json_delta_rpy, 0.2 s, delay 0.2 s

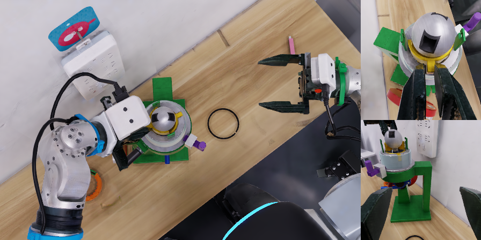R 227 -204 247, 60 80 -4, 80 -60 -1, 69. L 290 15 258, -15 -69 -71, -98 20 0, 7. Camera 127 59 1050, 17 -12 -98, -60 -80 0

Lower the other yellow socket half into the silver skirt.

{"left": {"position": {"x": 0.1, "y": -0.6, "z": -3.2}, "rotation": {"roll": -0.1, "pitch": -0.1, "yaw": -0.1}, "grip": 0.00}}
